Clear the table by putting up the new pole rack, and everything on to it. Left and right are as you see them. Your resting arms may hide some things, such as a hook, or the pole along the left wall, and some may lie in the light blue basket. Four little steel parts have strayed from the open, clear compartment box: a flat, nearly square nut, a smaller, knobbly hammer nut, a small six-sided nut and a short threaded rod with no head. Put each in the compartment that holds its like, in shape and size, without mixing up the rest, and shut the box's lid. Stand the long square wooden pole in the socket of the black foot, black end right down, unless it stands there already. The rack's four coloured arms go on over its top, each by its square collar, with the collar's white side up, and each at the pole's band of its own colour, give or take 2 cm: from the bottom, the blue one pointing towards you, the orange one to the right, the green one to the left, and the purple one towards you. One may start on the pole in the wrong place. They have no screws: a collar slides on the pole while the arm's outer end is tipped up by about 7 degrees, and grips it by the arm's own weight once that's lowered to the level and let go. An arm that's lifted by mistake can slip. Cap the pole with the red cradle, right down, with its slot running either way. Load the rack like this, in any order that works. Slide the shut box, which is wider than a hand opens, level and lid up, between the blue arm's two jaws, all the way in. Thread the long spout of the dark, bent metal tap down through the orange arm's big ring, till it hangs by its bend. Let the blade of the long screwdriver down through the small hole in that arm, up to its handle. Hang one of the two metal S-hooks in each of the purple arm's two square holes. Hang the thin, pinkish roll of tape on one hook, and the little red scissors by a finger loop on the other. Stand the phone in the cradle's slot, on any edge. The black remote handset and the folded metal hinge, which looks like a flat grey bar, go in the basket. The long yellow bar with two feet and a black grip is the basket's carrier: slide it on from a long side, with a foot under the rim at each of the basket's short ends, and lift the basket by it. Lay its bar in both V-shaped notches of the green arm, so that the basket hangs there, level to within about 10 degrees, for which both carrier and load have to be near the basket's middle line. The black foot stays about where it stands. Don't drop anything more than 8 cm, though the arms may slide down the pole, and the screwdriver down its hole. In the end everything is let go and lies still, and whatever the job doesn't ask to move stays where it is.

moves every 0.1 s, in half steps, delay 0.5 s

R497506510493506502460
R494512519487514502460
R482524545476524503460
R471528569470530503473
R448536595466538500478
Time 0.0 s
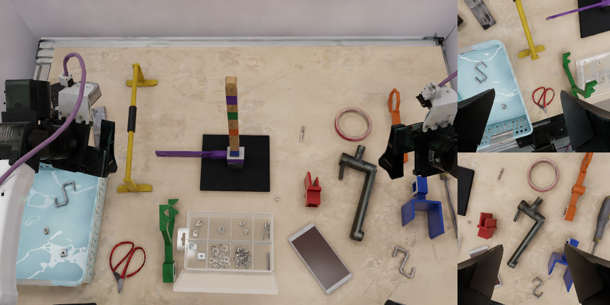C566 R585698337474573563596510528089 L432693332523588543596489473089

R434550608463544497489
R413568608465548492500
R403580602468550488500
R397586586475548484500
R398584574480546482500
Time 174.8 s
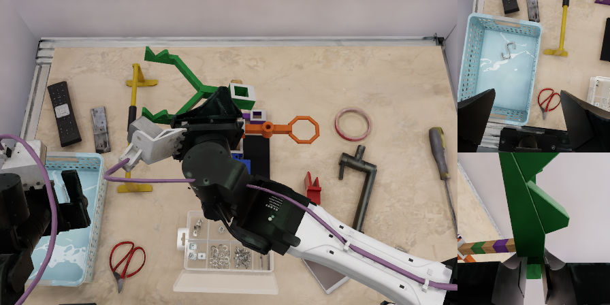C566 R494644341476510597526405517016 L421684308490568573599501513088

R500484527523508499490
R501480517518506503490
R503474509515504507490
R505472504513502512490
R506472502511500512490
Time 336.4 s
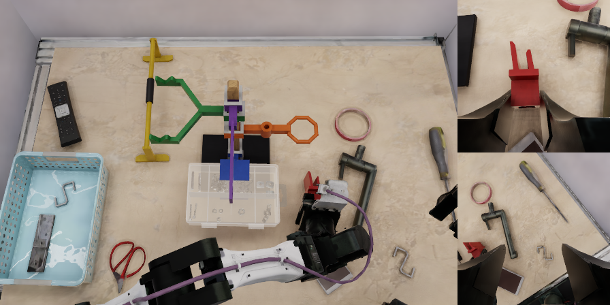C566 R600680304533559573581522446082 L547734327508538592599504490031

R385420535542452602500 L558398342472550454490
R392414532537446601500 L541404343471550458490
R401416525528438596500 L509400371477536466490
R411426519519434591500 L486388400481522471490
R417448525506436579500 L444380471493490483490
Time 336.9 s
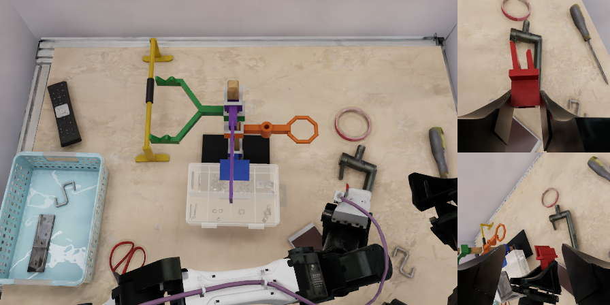C566 R580670310500534594560575472082 L563707304543540581590473466031

R419466532498440568500 L410378527502466494490
R424482550495458544500 L387372564509450498490
R433496570496478526500 L373366577513444500490
R446502561497490511500 L355368580515442500490
R462506551498498506500 L345370579516440501490
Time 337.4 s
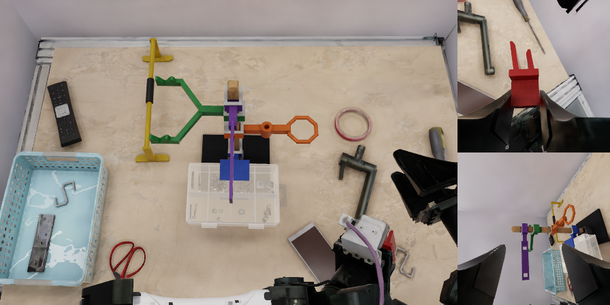C566 R565657316461506592514599500082 L564686282565539565575453453031

R486500531 L338380568518442501490
R498490514504508501500 L334386559520444504490
R502488507504506501500 L339398548519452506490
R501492504 L346402540517458505490
R499494504 L382406544504494499490
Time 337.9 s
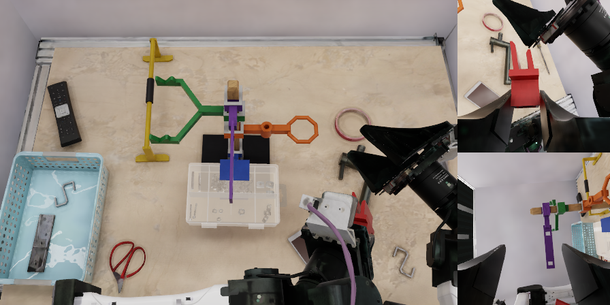C566 R550658327438503579496600493082 L545661293546533582584454471031

R497494503 L417406553493528494490
R498496501 L447382553503564489490
L472352538520592483490
L486338506544600486490
L489328486564598490490
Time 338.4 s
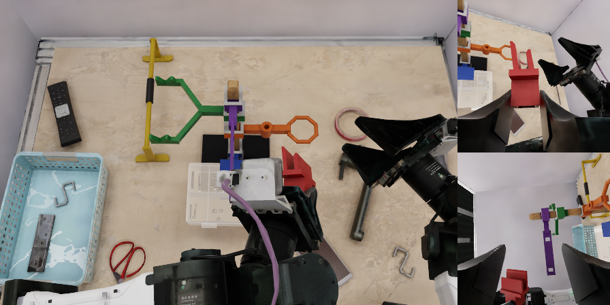C566 R550657328441501581495600495082 L519639301526525593588454488031

L542404500558578509490
L589478523548562527490
L637560545531546543490
L663616563518538551490
L663642568513532554490
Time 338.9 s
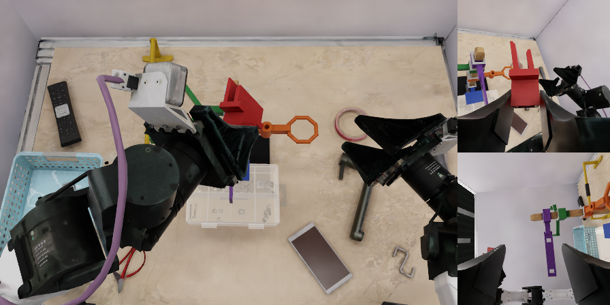C566 R550657329441501581495600495082 L500615314555516582576450458031

L648640563515530548490
L629626549515530542490
L621618541514530536490
L607604532512528529490
L596590527512526522490
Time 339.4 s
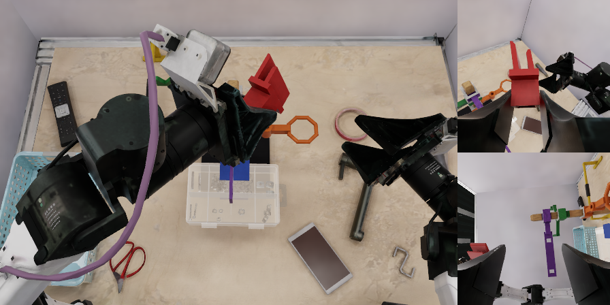C566 R550657329441501581495600495082 L515624322571521567570476433031

L578560519511520512490
L563534513510516503490
L552508507509512497490
L544498505509510492490
L541494504507508492490
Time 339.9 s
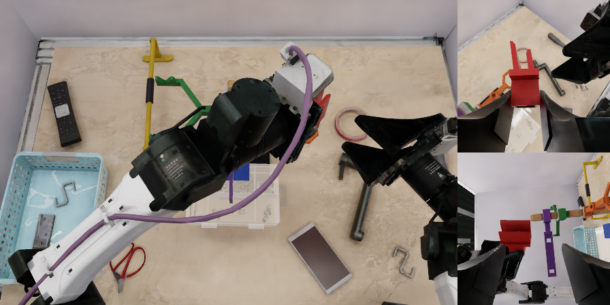C566 R550657329441501581495600495082 L532651330570542558565497424031

L539494503505508491490
L539496503505508491490
L539496503505508491490
L535500502504506493490
L525498501504504493490
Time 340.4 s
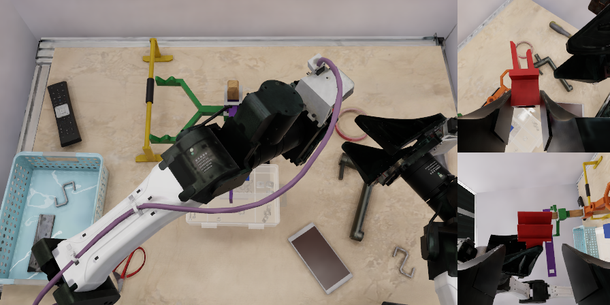C566 R550657329441501581495600495082 L535656331570545556562502421031

L514494502502502494490
L503492503
L497498503
L495502503
L495502503
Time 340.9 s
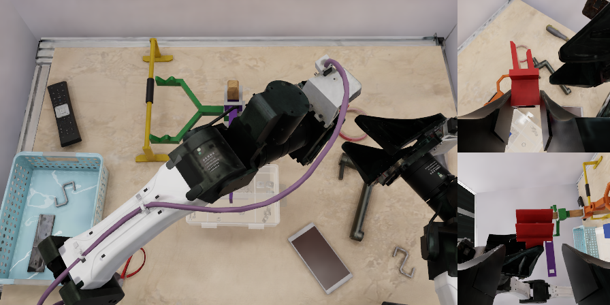C566 R550657329441501581495600495082 L539656331572543554559501420031

L496504501
L496502501
L496502499
L496502499
L496502499
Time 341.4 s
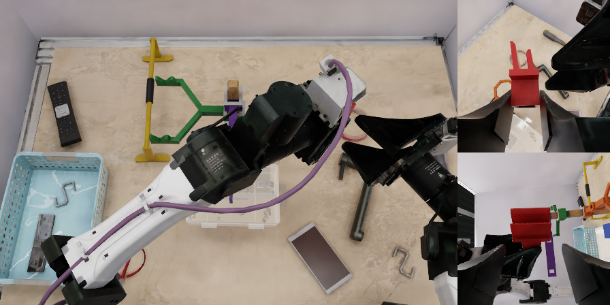C566 R550656329441501581495600495082 L541655331574541554559501419031

L496502499
L496502499
R497498510501500498500 L496502499
R492496519502498499500 L496502499
R485492535503496497500
R481490551505496497500
R480492554
R483492549
R487492536505504497500
R491490531505504497500
R498492522505504497500
R501494517505504497500
R504498514503504497500
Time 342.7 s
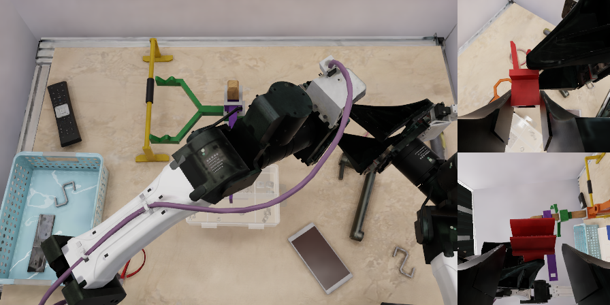C566 R545657335437502578495600494082 L540656331574541554559501419031

R505498512503504497500
R505498512503504497500
R505498512503504497500
R503498511
R504500507
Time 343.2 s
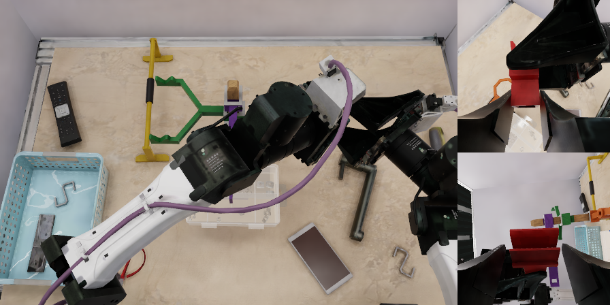C566 R544656337437501577495600494082 L540656331574541554559501419031

R503500505
hold
hold
R500500500499500502460
R500500500499500502460
R500500500499500502460
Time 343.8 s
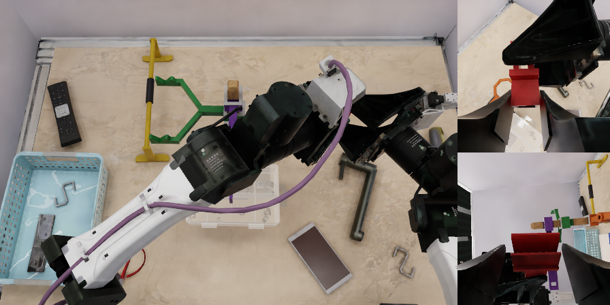C566 R544656338438501578497600496082 L540656331574541554559500419031

R499498498499500502460
R499498498499500502460
R499498498499500502460
hold
hold
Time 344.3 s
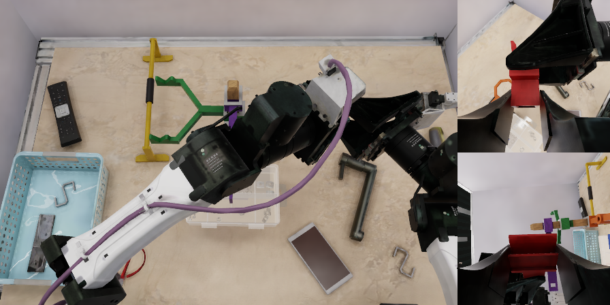C566 R544656339438501579497600496060 L540655331574541554559500419031

hold
hold
L501502498500502500518
L501502498500500500518
L501502498499500502517
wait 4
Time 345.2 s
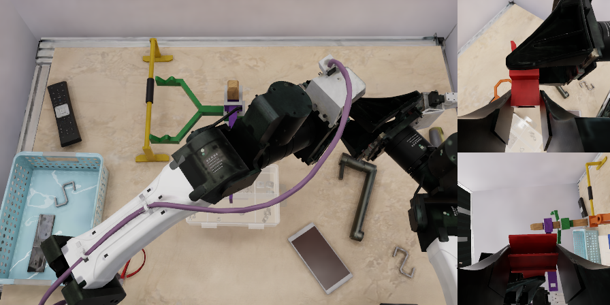C566 R544656339438501579496600496060 L540655331574541554559500419046

L491492495
L481488488
R500504500 L460478473
R502506501 L439470459
R502506501 L439464459
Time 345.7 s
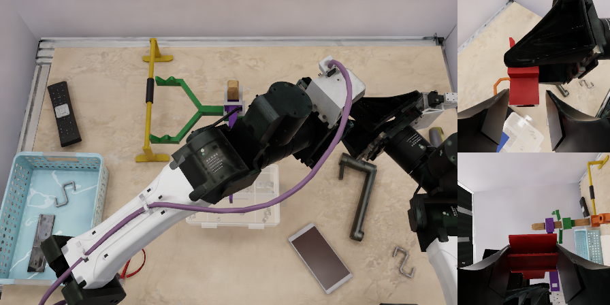C566 R544655339438501579496600496060 L540656331573542554559500419048

R502506501 L450464464
R500506500 L472484481
R500506500 L490512493
R500504500 L501530498496500507500
L504532501496500507500
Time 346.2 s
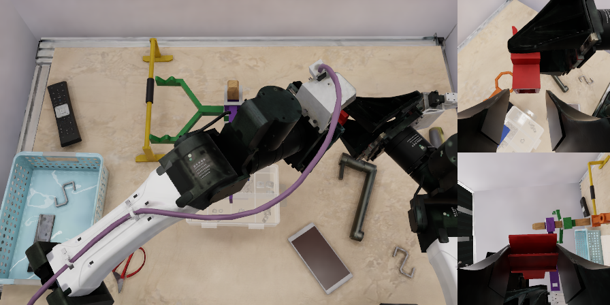C566 R544655338438500579496600496060 L533652326573542554559500419048

L504528501496500505500
L504522501
L504516501
L502506501
hold
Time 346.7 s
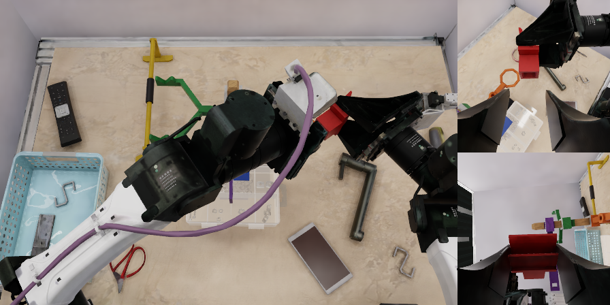C566 R544655338438501579496600496060 L530647324574539554559500419048

hold
hold
L502496501
L502496501
L497488503502504494540
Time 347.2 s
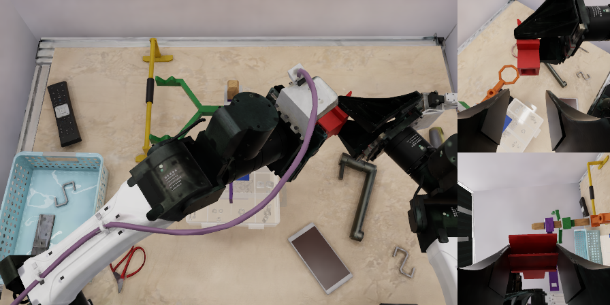C566 R544656338438501579496600496060 L530650324574541554559500419048

L490482505503506490540
R499500510505506491490 L465474512503508482530
R498496520511512483490 L441462516505510476500
R492484533520522468490 L404452519510510467500
R484468545530530457490 L385440514516514459500
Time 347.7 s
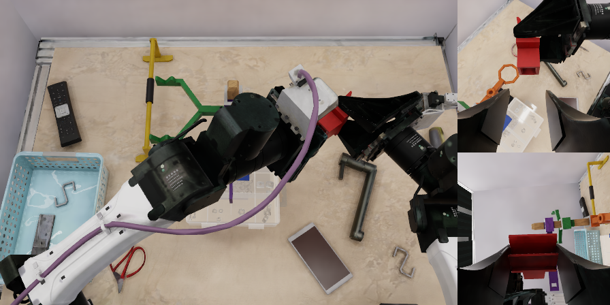C566 R544656338438501579496600496060 L530651324573542554559500419058

R477446556539540439490 L367454510525520457500
R478436560546548424490 L361464512534524456500
R477434562547554414490 L368484521539524461500
R482436559545558407490 L381500527543524469500
R478444560540562401490 L407508526538524478500
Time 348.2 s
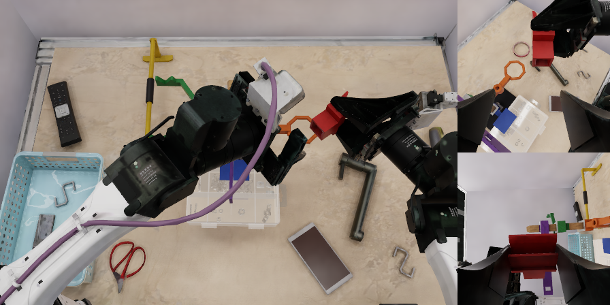C566 R542656340442503581507600502060 L516651328577535553558494419088

R476450560536564400490 L424514523535522488500
R466460557530566398490 L448510512527518493500
R463468554529566398490 L461508503520512498500
R450480541522564400490 L481498494515510498500
R441490530516562405490 L492494493511508499500
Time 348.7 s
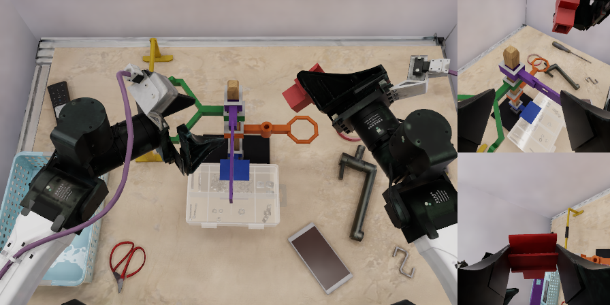C566 R530641347459499591553582524060 L485654335583510555556493417088

R441494509510554417490 L499494496508506500500
R445498494508546431490
R465494485506534454490 L498504499
R475488484506526473490 L498506501
R494480492506518487490 L498508501
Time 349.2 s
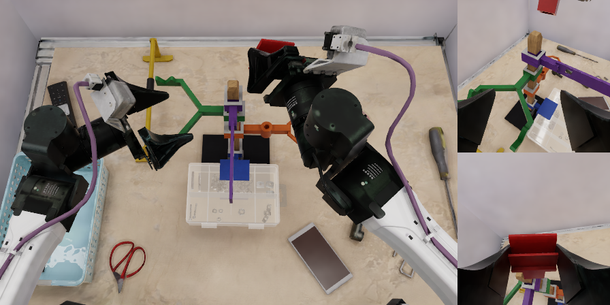C566 R512636354483499599593532516060 L477656337586501552552499414088

R505478497505514497490 L497508503
R508482500504510501490 L499506504
R506486502503506505490 L499504502
R501490502503504505490 L499504502
R499490502503504505490 L499504502
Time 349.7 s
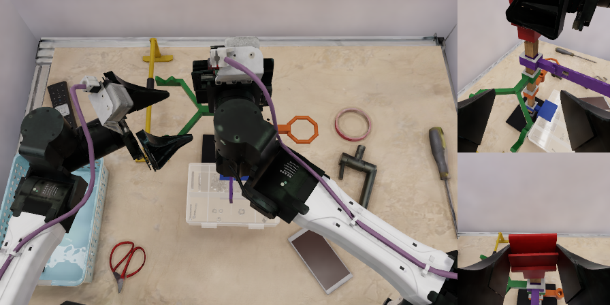C566 R500638352497499600600498503060 L477656337587500550550501413088

R498490501503504505490 L499504502
R498494501 L499504502
R496498501 L499504502
R496502501 L499504502
R496502499 L499504502
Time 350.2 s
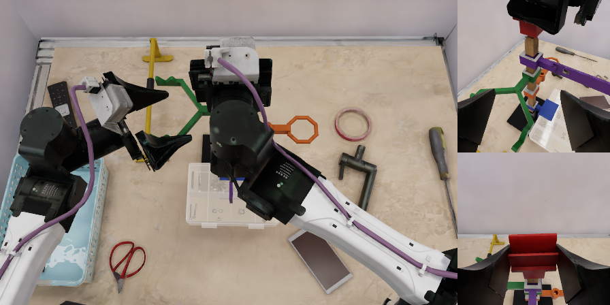C566 R501637352500498600600498500060 L477656337587500550550502413088

L499504502
hold
hold
hold
hold
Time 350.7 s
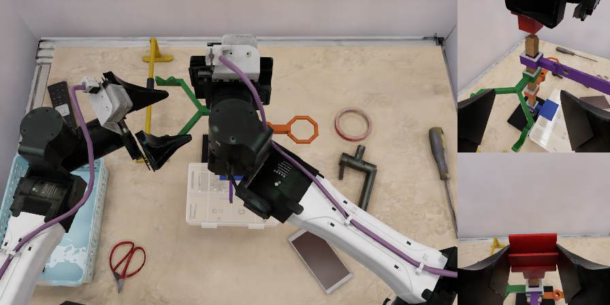C566 R501636352502497600600499498060 L477656337587500550550502413088

hold
hold
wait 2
R500508500498498499490
R500514500494498500490
R500518500494498500490
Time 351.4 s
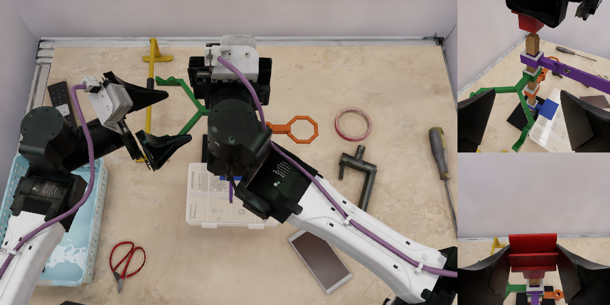C566 R500636352502497600600499498060 L477656337587501550550501413088

R499524502492500500490
R501524502494500500490
R501526502
R499528504
R499534504496496501490
R501536504
R505534504498498501490
R506520500499502504490
R507516498501506504490
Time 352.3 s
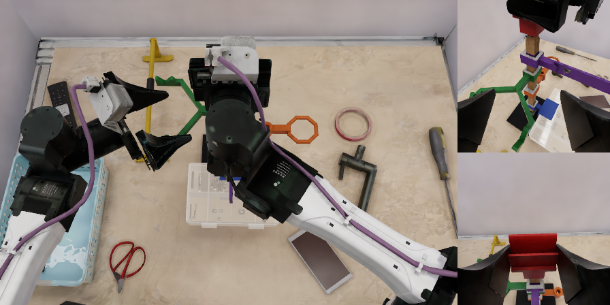C566 R500638352502499600600500498060 L477656337587501550550501413088

R507508498502504507490
R506512500504502507490
R506520500503500505490
R507522498501498502490
R509510497
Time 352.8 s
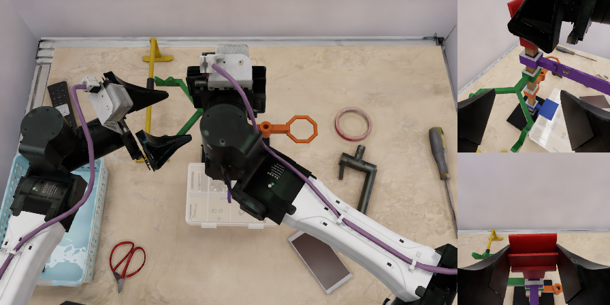C566 R500644352502502600600497498060 L477656337587501550550501413088

R509504497
R509504497
R509504497
R507504496
R507504496
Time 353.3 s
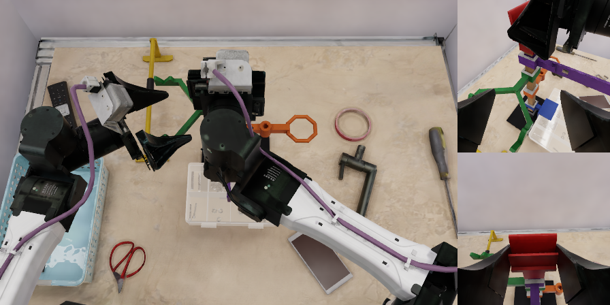C566 R500646352503500600600499497060 L477656337587501550550501413088

R507504498
R504504499
R502504499
R501504498
R501504498
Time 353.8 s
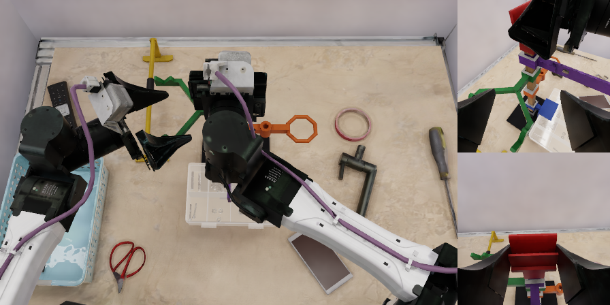C566 R500646352502500600600499498060 L477656337587501550550501413088

R502504499
R502504501
R502504501
R502504501
R502504499
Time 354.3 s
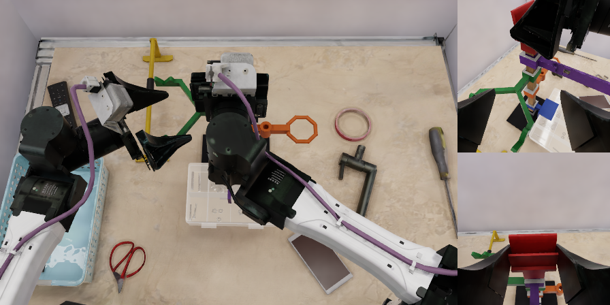C566 R500646352501500600600500499060 L477656337587501550550501413088

R502504501
R502504501
R502504501499500498523
R501504498499500498523
R501504498499500498522
R500496500
R499488502
R499486502505500506500
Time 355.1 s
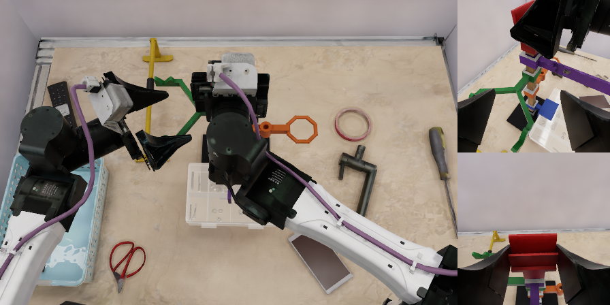C566 R500646352501500600600500499060 L477656337587501550550501413088

R498486499505500506500
R502488488503502505500
R503488476503504503500
R504490453
R506492433
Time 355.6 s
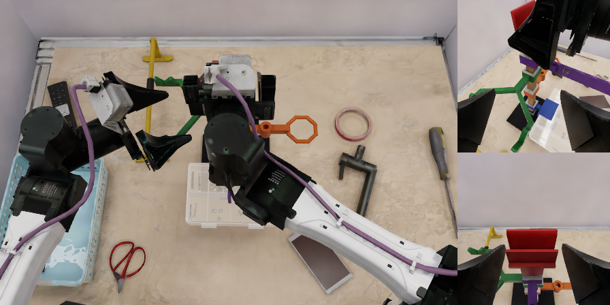C566 R500648352501502600600497499082 L477656337587501550550501413088

R504494432501502502500
R504494445
R507496471
R506502487
R505506497
R502508499
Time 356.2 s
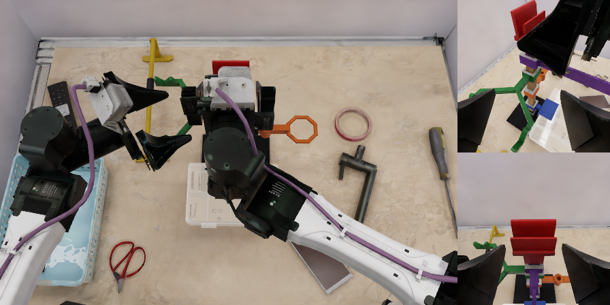C566 R499648343500501600600498500082 L477656337587501550550501413088

R501506498
R498504499
R498504499
R498504501
R498504501
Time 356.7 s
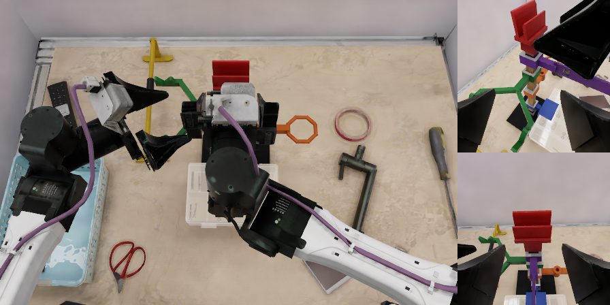C566 R500646340502500600600500498082 L477656337587501550550501413088

R498504501
R498504501
R498504501
R498504501
hold
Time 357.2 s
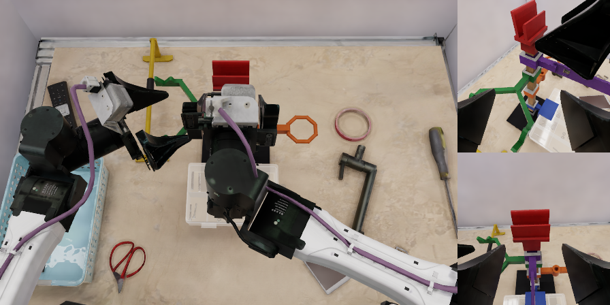C566 R501646340502500600600500498082 L477656337587501550550501413088

hold
R506506493498498501460 L490508499491492502500
R517510486494496500460 L480516498485484502500
R543518467489496503460 L453528488474470505500
R569516450484496504473 L432534477467456507500
R606522438478498504477 L399548453457438512500
R630532435474498503488 L380570435447428516500
R645564454466502494500 L362596423440418520500
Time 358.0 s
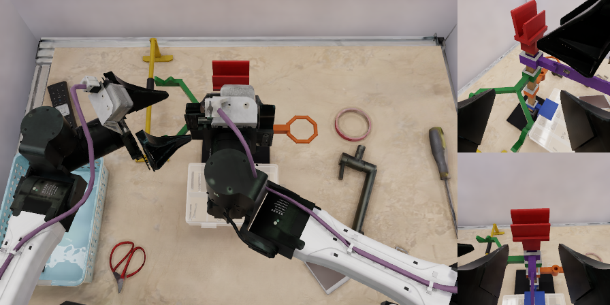C566 R501648340502501600600498498044 L476658337586502551551499414088

R652592474460506482500 L351618420433412522500
R648612513452512471500 L349630419430410525500
R638626533448512464500 L345632418427410526500
R630632547443512460500 L353622420431414527500
R626632552441510461500 L356602421437418529500
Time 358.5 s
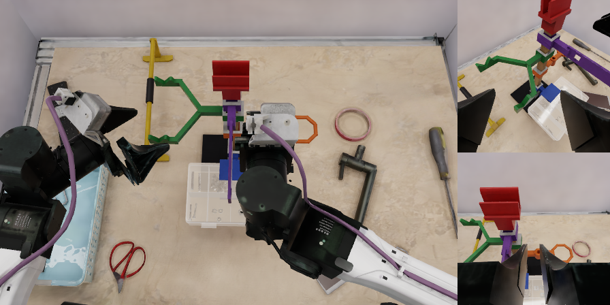C566 R518651329500511599600499500017 L461659329566516574575490435088

R627626544437508466500 L380570426450430527500
R629628537433508472500 L397544434461442526500
R633630517431508479500 L426524448475458520500
R637624501431508488500 L444512462483470516500
R639620481432508498500 L466502475491480510500
